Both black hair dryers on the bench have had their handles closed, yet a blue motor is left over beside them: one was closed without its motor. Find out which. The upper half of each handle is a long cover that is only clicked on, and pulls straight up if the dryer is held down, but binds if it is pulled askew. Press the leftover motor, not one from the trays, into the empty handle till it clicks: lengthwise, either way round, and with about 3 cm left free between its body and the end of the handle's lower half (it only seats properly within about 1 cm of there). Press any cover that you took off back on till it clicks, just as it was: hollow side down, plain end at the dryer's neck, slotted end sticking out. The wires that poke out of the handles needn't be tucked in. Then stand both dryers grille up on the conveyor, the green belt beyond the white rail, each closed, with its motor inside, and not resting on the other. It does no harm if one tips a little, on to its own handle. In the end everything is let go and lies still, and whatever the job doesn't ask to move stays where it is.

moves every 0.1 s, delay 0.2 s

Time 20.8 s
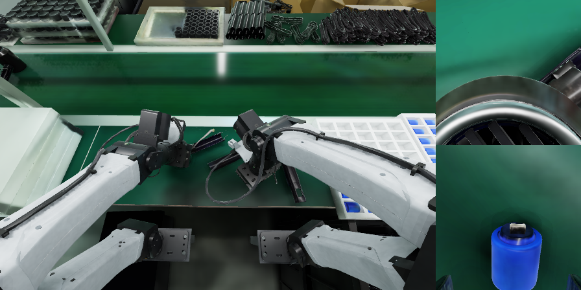C562 R528631291500600499581501559060 L468628313508588547598501481074

R502511500498504499500 L493533471485499503490
R503511499497504499500 L493533471485499503490
R503512498497504499500 L493533471485499503490
R503512497497503499500 L493533471485499503490
R502510497497503499500 L493533471485499503490
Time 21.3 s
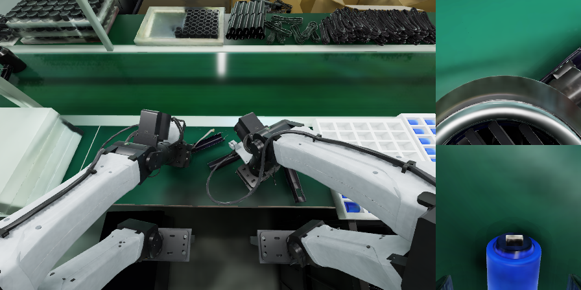C562 R528633292499600501582500558060 L468628313508588547598501481074

R502508497497503499500 L493533471485499503490
R502506498497503499500 L493532471485499503490
R502505498497503499500 L493533471485499503490
R502505498497503499500 L493533471485498503490
R502505498497503499500 L493533471485499503490
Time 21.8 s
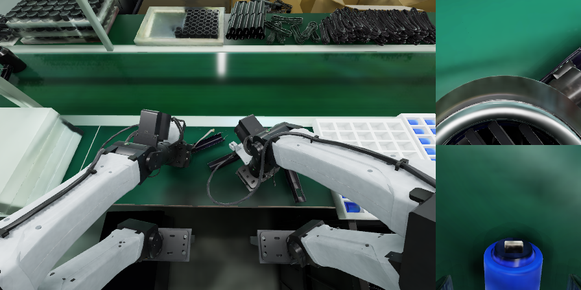C562 R528635292499600501582500557060 L468628313508588547598501481074

R501503498498502499500 L493533471485499503490
L493533471485499503490
L493533471485499503490
L493533471485499503490
L493533471485499503490
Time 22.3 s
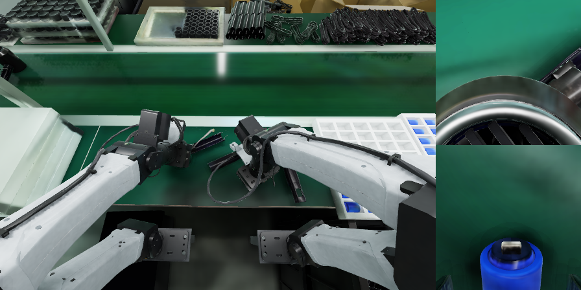C562 R529636291500600499583501555060 L468628313508588547598501481074

L493533471485499503490
R500500500500500500494 L493532471485499503490
R500500500500500500494 L493533471485499503490
R500500500500500500489 L493533471485499503490
R500500500500500500489 L493533471485499503490
R500500500500500500489 L493533471485499503490
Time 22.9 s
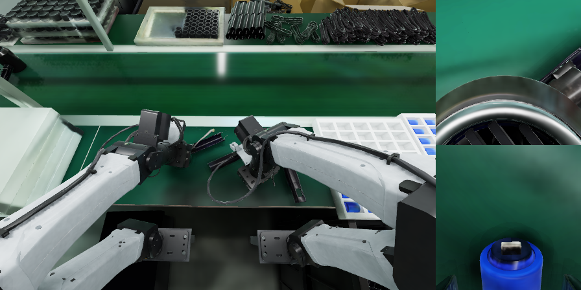C562 R529636291500600498583501555053 L468628313508588547598501481074

R500500500500500500489 L493532471485499503490
R500500500500500500489 L493533471485499503490
R500500500500500500489 L493533471485499503490
R500500500500500500489 L493533471485499503490
R499500500500500500489 L493532471485499503490
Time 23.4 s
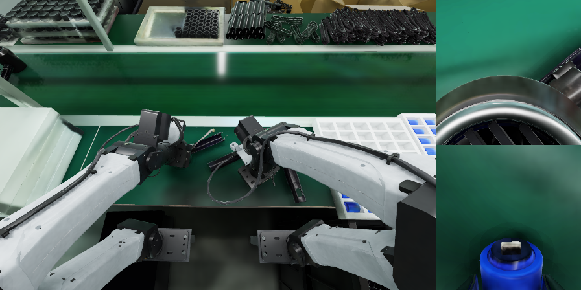C562 R529636291500600499583500555031 L468628313508588547598501481074

R499500500499500501494 L493533471485499503490
R499500499499500501494 L493533471485499503490
R498490502500500501494 L493533471485499503490
R498479504501499500504 L493533471485499503490
R493460510502501501500 L493533471485499503490
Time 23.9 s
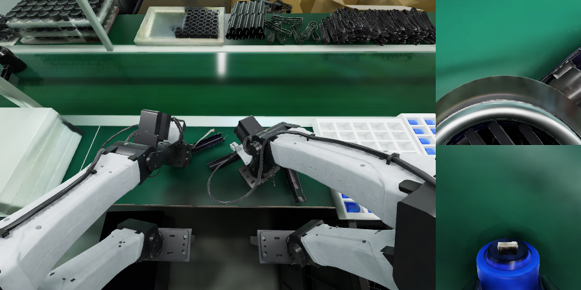C562 R529636291501600498583500555029 L468628313508588547598501481074

R488445517505502503500 L493533471485498503490
R482453524507514504500 L493533471485499503490
R479467526508525503500 L493533471485499503490
R473483526505536502500 L493533471485499503490
R469492527502542502500 L493533471485499503490
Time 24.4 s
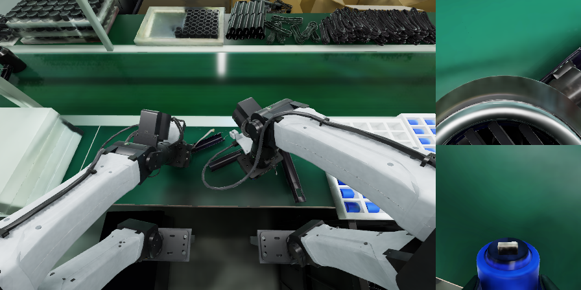C562 R527623295502600497587500549029 L468628313508588547598501481074

R467495530501547502500 L493533471485499503490
R467494531502549502500 L493533471485499503490
R466494531502550502500 L493533471485499503490
R465494529502551502500 L493533471485499503490
R465495529501551502500 L493533471485499503490
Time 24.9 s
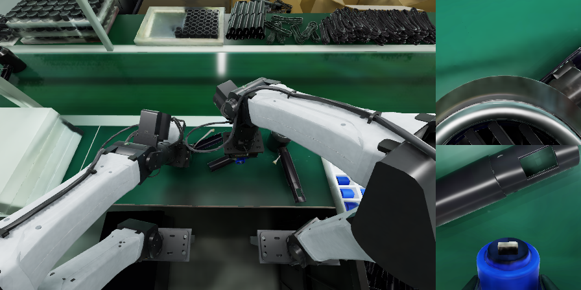C562 R516621306501600499600499499029 L468628313508588547598501481074

R465495529501551502500 L493533471485499503490
R465495529502551502500 L493533471485499503490
R465495529502551502500 L493532471485499503490
R469496526502547502500 L493533471485499503490
R473498523501543501500 L493533471485499503490
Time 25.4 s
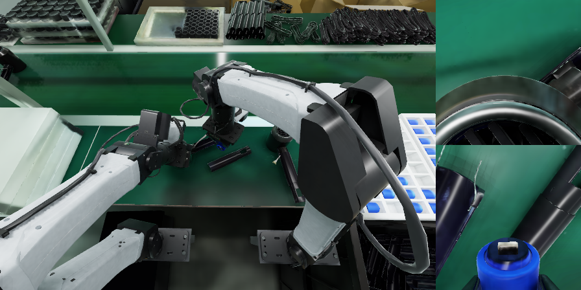C562 R504621318500600498580499441029 L468628313508588547598501481074

R479502515501533501500 L493533471485499503490
R483506511502523501500 L493533471485499503490
R488509506502513501500 L493533471485499503490
R491510505502507501500 L493533471485499503490
R492506504502503501500 L493533471485499503490
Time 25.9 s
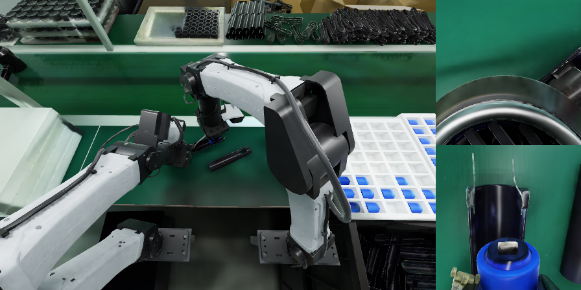C562 R497624324501600498547498412029 L468628313508588547598501481074

R495503500 L493533471485499503490
R496502499 L493533471485499503490
R496502499 L493532471485499503490
R496502499 L493533471485499503490
R496502499 L493533471485499503490
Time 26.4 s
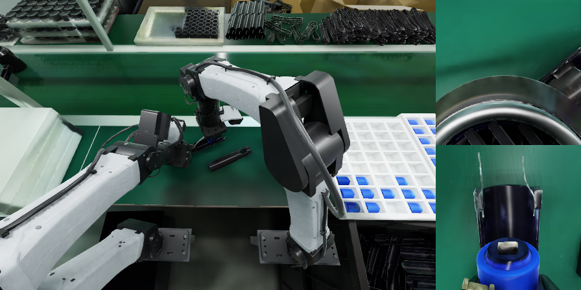C562 R496625326500600499542499409029 L468628313508588547598501481074

R497502499 L493533471485498503490
R498502499 L493533471485499503490
L493533471485499503490
L493533471485499503490
L493533471485499503490
L493532471485499503490
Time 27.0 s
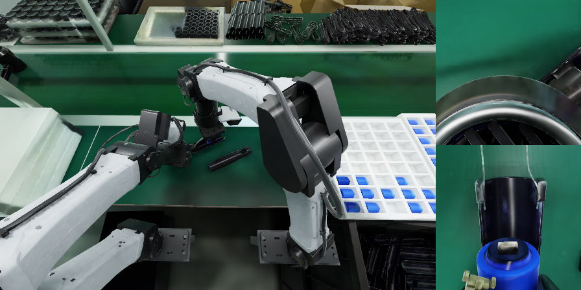C562 R494626325500600499543500410029 L468628313508588547598501481074

R502504499499500499500 L493532471485499503490
R502508498498500498500 L493533471485499503490
R502510498497500498500 L493533471485499503490
R502511498497500498500 L493533471485499503490
R501509499 L493532471485499503490
R501508499501500500500 L493533471485499503490
R503512497499500499500 L493533471485499503490
R505515495497500498500 L493533471485499503490
